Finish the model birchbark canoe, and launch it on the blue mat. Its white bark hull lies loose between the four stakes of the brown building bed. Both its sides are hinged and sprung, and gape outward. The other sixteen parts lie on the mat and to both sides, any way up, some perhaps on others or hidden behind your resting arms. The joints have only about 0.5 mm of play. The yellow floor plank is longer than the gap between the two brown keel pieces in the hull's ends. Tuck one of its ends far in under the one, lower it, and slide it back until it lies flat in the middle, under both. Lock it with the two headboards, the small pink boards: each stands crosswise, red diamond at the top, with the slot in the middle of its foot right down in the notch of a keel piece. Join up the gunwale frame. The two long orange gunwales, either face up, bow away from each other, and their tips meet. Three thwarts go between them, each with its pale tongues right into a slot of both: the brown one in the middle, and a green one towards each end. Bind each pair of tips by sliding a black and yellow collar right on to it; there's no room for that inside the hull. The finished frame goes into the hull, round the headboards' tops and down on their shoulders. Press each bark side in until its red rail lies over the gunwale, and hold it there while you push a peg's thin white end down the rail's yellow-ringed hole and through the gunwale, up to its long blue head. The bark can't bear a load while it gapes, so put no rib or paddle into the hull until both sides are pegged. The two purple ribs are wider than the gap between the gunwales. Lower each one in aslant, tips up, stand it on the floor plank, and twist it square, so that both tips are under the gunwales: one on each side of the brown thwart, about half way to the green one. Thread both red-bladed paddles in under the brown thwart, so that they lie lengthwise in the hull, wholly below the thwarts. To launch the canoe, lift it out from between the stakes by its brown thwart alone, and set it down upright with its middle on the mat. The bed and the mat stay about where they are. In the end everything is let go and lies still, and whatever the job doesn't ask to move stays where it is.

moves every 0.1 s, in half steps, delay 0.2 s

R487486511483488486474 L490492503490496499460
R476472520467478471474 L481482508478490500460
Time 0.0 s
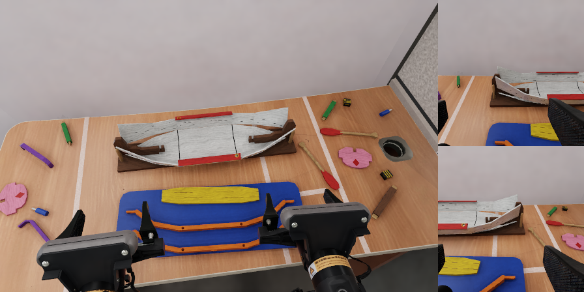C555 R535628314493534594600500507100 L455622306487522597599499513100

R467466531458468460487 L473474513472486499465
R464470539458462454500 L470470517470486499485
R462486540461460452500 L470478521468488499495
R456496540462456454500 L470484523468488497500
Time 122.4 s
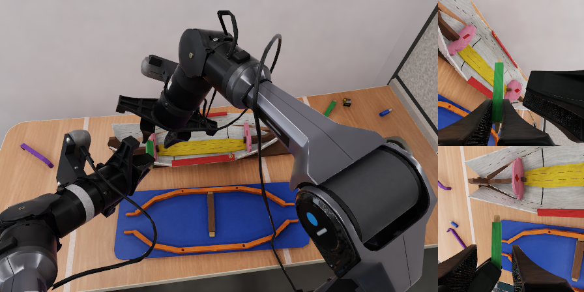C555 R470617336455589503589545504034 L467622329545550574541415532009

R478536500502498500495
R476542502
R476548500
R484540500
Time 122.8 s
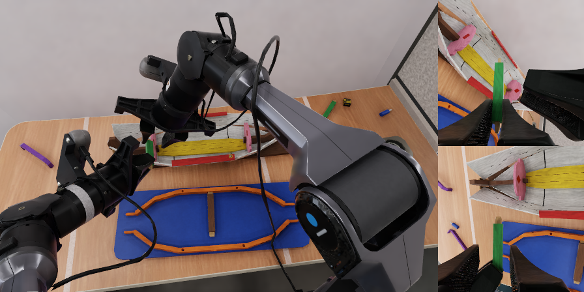C555 R469618336454589504589545505030 L467622329545549574541415532009

R488530501
R492522499
R494518497
R494518497
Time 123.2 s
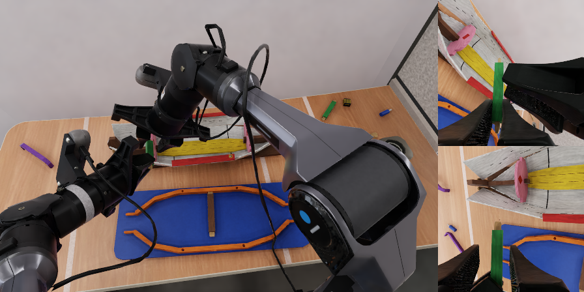C555 R467622337455589505589545505030 L467622329545549575541415532009

R496518498
R496518498498498500470
R496514498498498500470
R496508498498498500485
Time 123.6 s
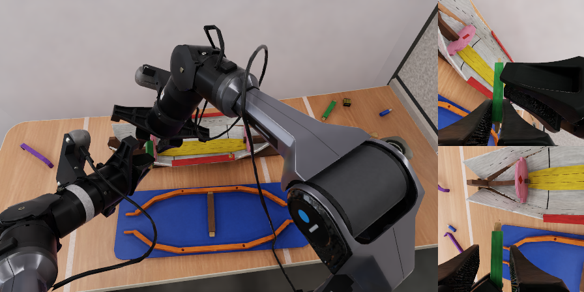C555 R466623337455589504589545505022 L467622329545549575541415532009

R498506498498498500490
R498504498498500500490
R500504498498500500490
hold
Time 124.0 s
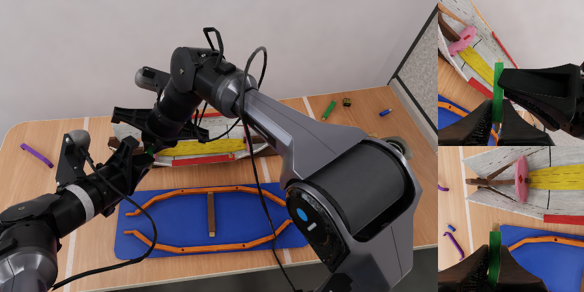C555 R466623337454589504589545506011 L467622329544550575541415532009

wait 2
L502498500502502500520
L502498500502502500520
L502498500500502500514
R500494502
R500490502 L496502502
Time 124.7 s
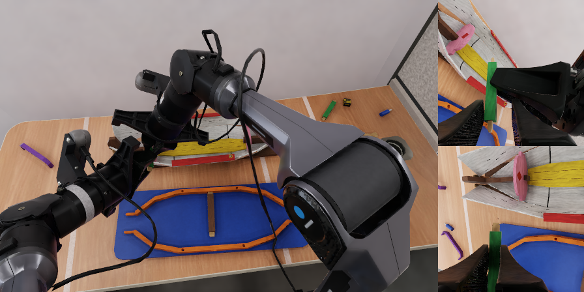C555 R466625336455589502589545505011 L467622329545549574541414531027

R500490502 L496502502
R500492502 L491496493
R500492502 L485492486
R500492502 L487492485
R500492502 L490492483
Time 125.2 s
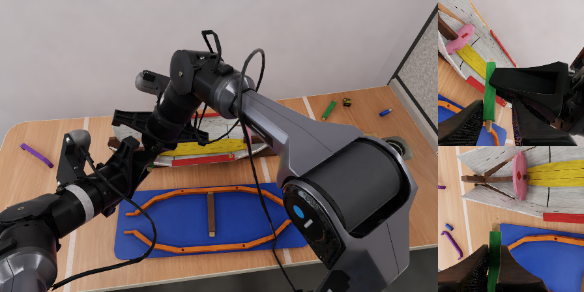C555 R466625336455589502589545505011 L467621329545549574541414531028

R500494502 L492494481
R500496500 L492494481
L494494481
L494494483
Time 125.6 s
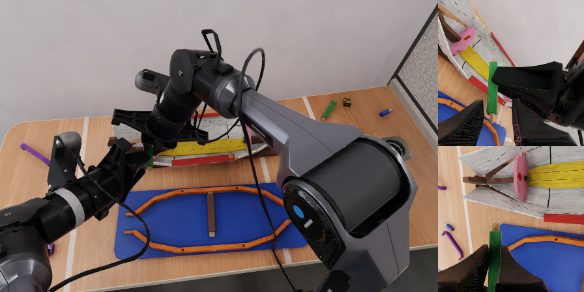C555 R466625336455589503589545505011 L465620326545549575541414531028

L493494485
L495498489
L497500492
L498502496
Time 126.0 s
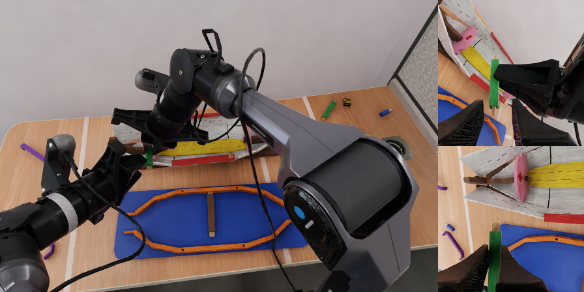C555 R466624336455589503589545505011 L464618324545549575541414531028

L498502496
hold
L500502496
hold
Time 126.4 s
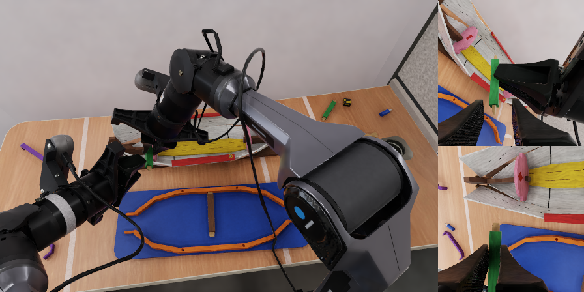C555 R466624336454589503589545505011 L464618324546549575541414531028

hold
hold
hold
L495502485503490508500
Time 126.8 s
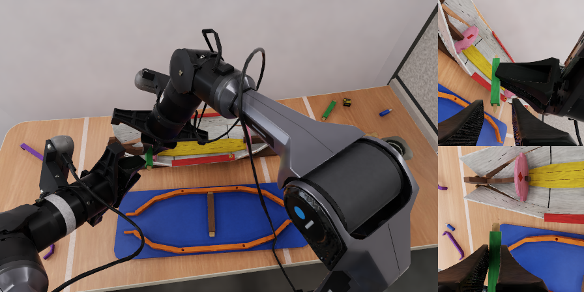C555 R466624336454589503589545505011 L464618324545549574541414531028

L491506469504482517500
L480512460501478526500
L468520459499474532500
L452522461492474535500
L443524464486476537500
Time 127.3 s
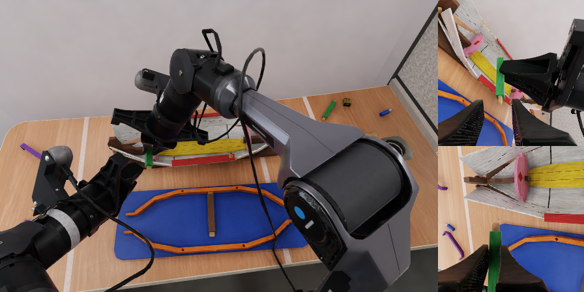C555 R466624336454589503589545505011 L462618319534551579548418532028

L433526465478478536500
L427524469474482538500
R503496494504500496490 L416522473470486535500
R505494488507502491490 L412520475467490533500
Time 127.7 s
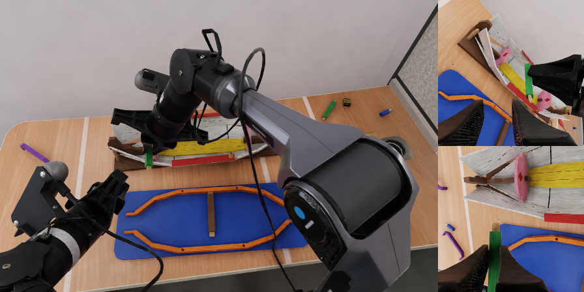C555 R466624336454589503589545505011 L455621312515562577559432543028

R509532469517504476490 L408522479463494530500
R513576451526508462490 L403524482461496530500
R512608441530510457490 L405526488461500528500
R512616443535510455490 L404526492461502528500
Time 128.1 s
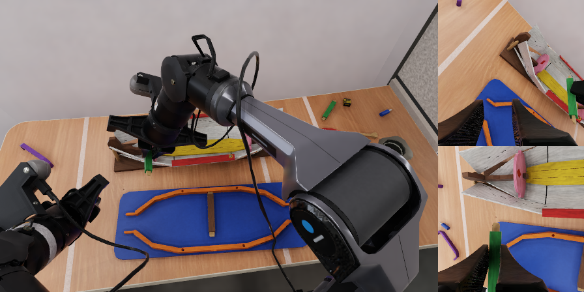C555 R466626332462592508592538507011 L441624308499577564568454557028

R511614451534510459490 L408526497463504528500
R509614455534510463490 L409524501465506529500
R505610470523508474490 L413524509469508529500
R504604482514504483490 L416524516471510527500
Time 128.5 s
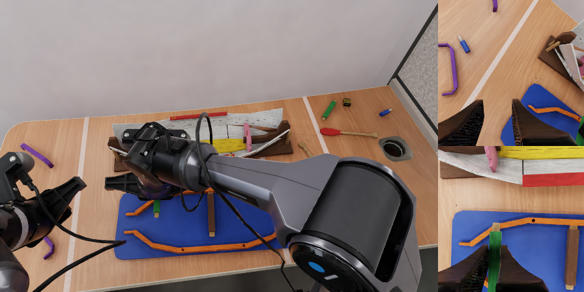C555 R469643321488596527599511508011 L427628306489589545575478563028

R503570494507500493490 L423520524476512524500
R502540498 L431520529480512522500
R502520498 L444518541484514517500
R502514498 L457518548489514511500
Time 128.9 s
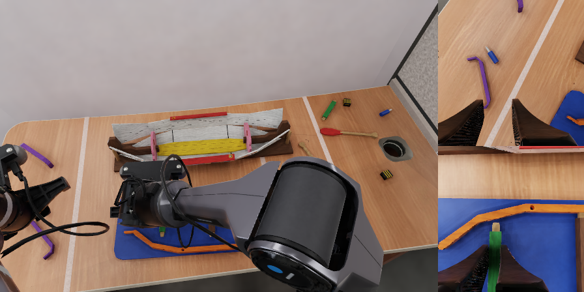C555 R469657318497593535600501505011 L415632307480594529580498560028

R504514498 L472510537495510508500
R504514498 L483506524499504506500
R504512498 L491502513
R504508498 L493502511
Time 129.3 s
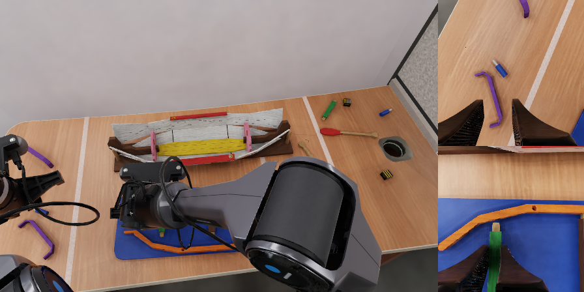C555 R469657318497593536600501506011 L409635312478595524584506554028

R502504500 L495502512
L495500512
L495500510
L495500506
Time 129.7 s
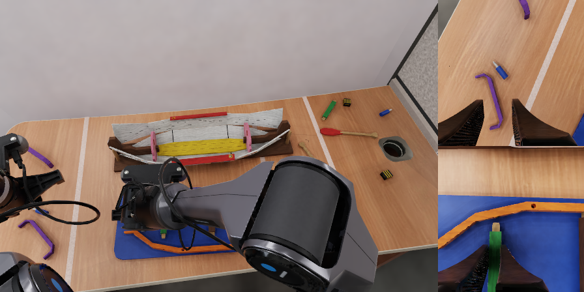C555 R470659318498594535600500507011 L409635313477594524584507554028

hold
hold
hold
hold
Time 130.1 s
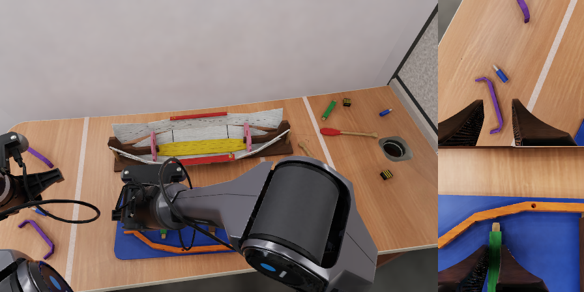C555 R470659318498594535600500507011 L408635313476594525584507554028

R500504502500502500490
R499508506
R499508508
R499504508
R499504510
R499504512
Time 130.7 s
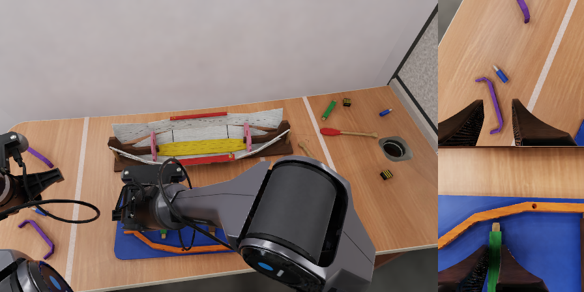C555 R470659318498593536600500506011 L408635313476594525584507554028

R499504510
R499504508
R500504504
R500504504
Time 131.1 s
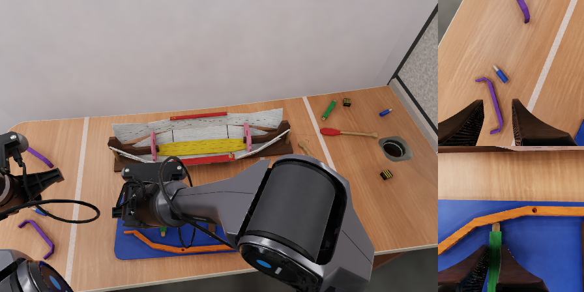C555 R469659319497593536600501506011 L408635314476594525584507554028

R500504504
R500504504
R500504502
hold
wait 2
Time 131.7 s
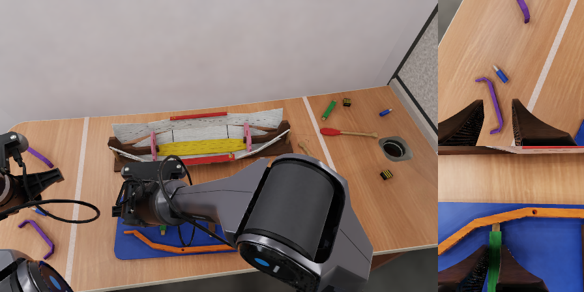C555 R469659320497593536600501506011 L408635314476594525584507554028

R502500502498502498490
R502496504
R502498502
hold
R502498498
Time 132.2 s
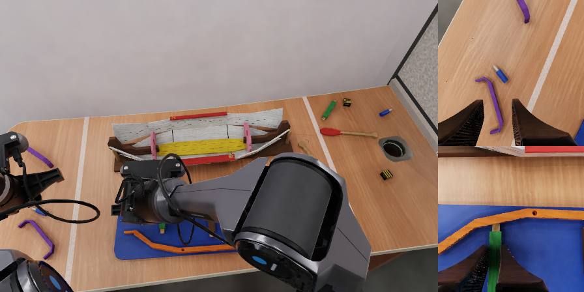C555 R469659321497593536600501506011 L408635314476594525584507554028

R502498498
R502498498
R502498498
R502498498
R502498498
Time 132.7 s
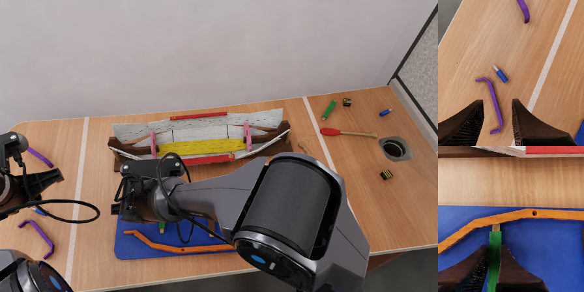C555 R469659321497593535600501506011 L408635314476594525584507554028

hold
hold
R500498500500504500490
R500498504500506502490
R498498504
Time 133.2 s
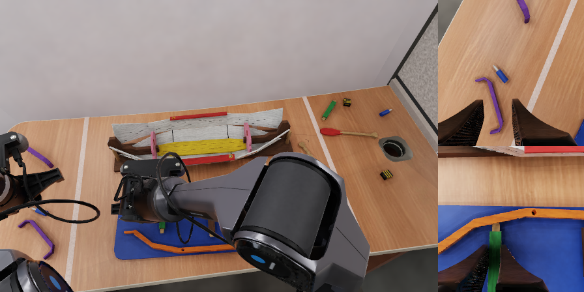C555 R469659321498594535600500506011 L408635314476594525584507554028

R498500504
R498500504
R498500504
R496498504
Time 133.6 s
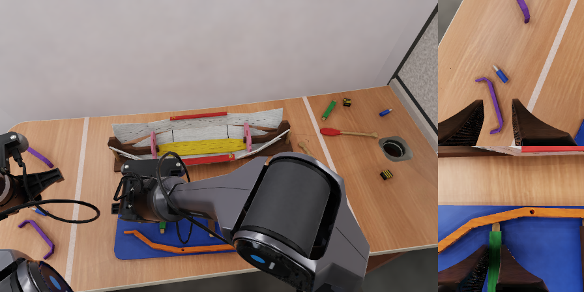C555 R469659321499594535600500504011 L408635314476594525584507554028

R496498504
R498500504
R498500502
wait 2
R497500494
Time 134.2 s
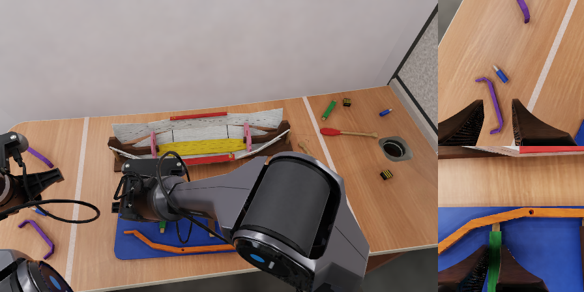C555 R469659321499594535600500503011 L408635314476594525584507554028

R497500488502498500490
R499500490
R497500492
R495500491
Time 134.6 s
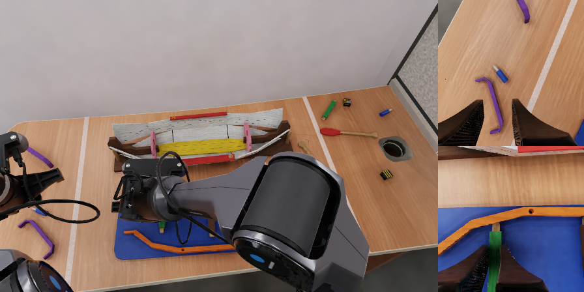C555 R469659321499594535600501502011 L408635314476594525584507554028

R496500498
R498500504
R497500508
R497500510
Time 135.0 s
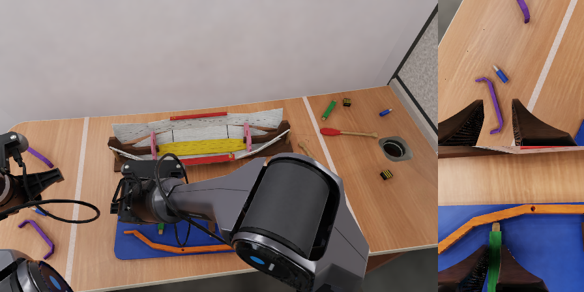C555 R469659320498594535600501501011 L408635314476594525584507554028

R497500506
R500500504
hold
hold
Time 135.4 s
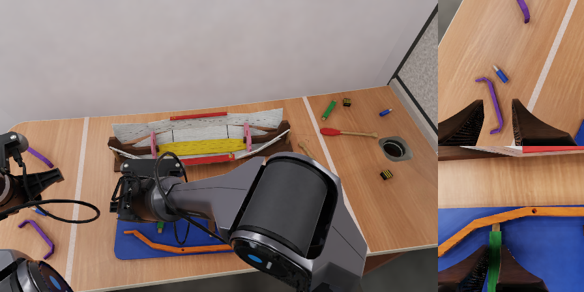C555 R468659321498594535600501502011 L408635314476594525584507554028

R500500504500494498490
R501500506500492496490
R502500504500494498490
hold
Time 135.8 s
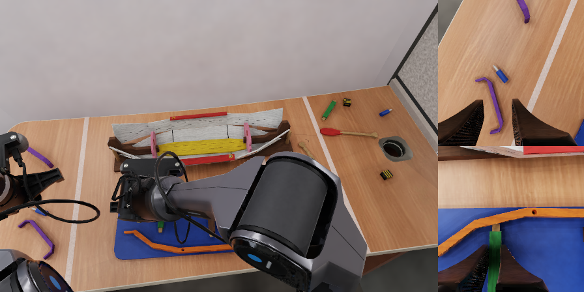C555 R468659321498594535600501503011 L408635314476594525584507554028

hold
hold
R500500502500504500490
R498500502500508502490
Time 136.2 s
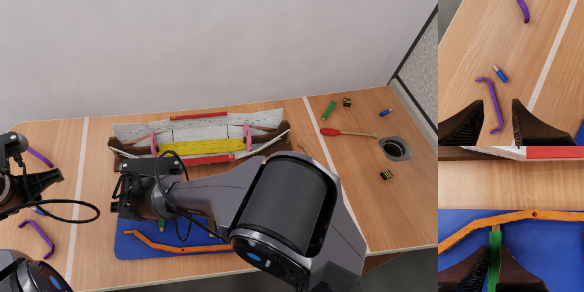C555 R468659322498594535600500505011 L408635314476594525584507554028

R500500502500508502490
hold
hold
hold
R498500500
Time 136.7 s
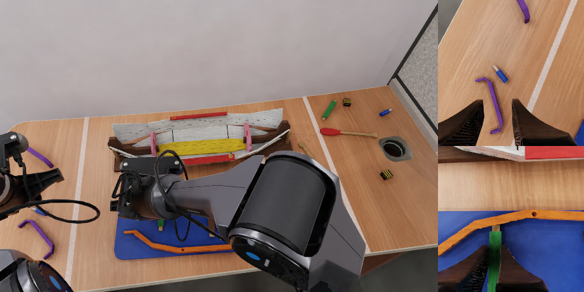C555 R468659322498594535600500503011 L408635314476594525584507554028

R496500500500504500490
hold
hold
hold
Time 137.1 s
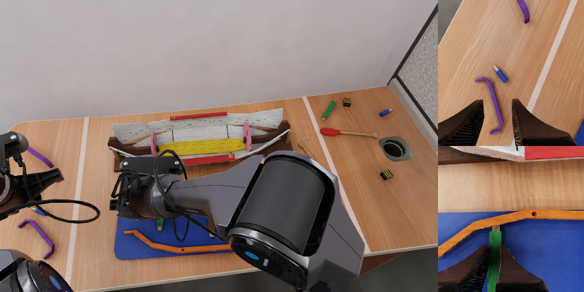C555 R468659322498593536600501502011 L408635314476594525584507554028

hold
R502500498500500498522
R502500498500502498522
R502500500498502498516
hold
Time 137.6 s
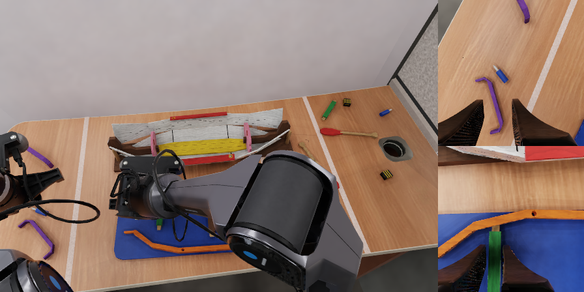C555 R468659323499593535600501501023 L408635314476594525584507554028

hold
hold
hold
hold
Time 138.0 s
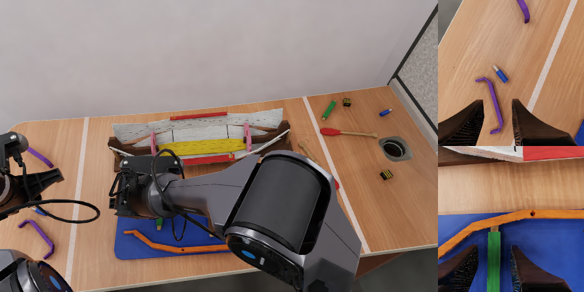C555 R468659323500594535600500500032 L408635314476594525584507554028

hold
hold
hold
R502468500
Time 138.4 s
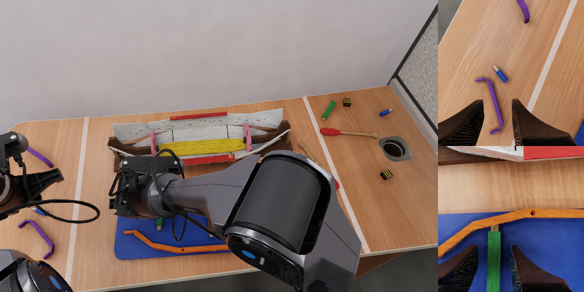C555 R468659322500594535600500500032 L408635314476594525584507554028

R504438500
R517432510502502502500
R528440517504504502500
R566444541504512500515
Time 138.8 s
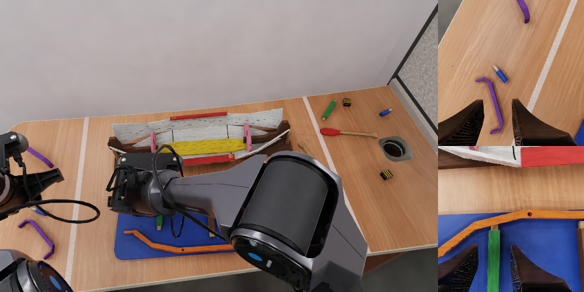C555 R468655322501594535600499500032 L408635314476594525584507554028

R598442560506516499515
R625444573506520499508
R635448576506520497500
R635454576506520497500
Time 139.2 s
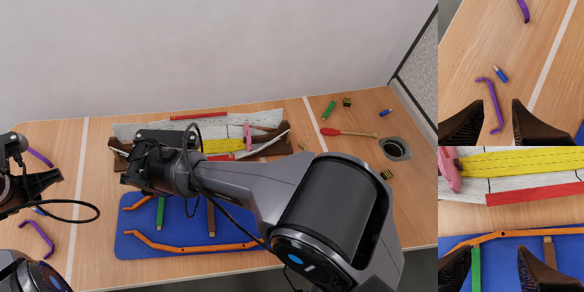C555 R478645330502593537600500493047 L408635314476594525584507554028

R633458576506520497500
R633464574506520499500
R633464576506520499500
R631464579508520499500
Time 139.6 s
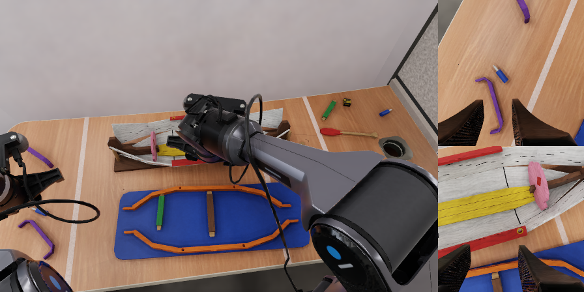C555 R501638344509592539598499480047 L408635314476594525584507554028

R630466583510518499500
R630472583510518499500
R628480587510518499500
R628490589510518499500
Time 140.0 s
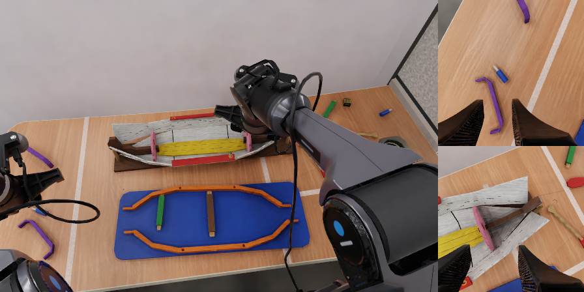C555 R524633357515591539594498467047 L408635314476594525584507554028

R628496589510520499500
R628508589510520497500
R628516589510520497500
R622540587512518497500
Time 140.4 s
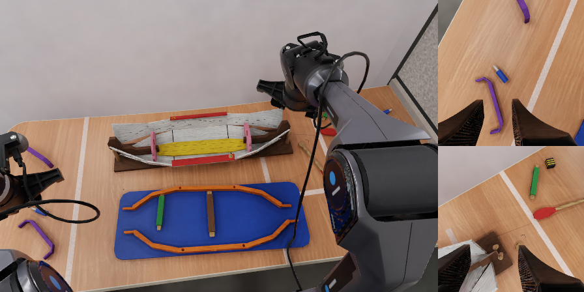C555 R546632370521589539589498455047 L408635314476594525584507554028

R616558582512516497500
R588592567510512499500
R565616553508508499500
R537580534508504499500
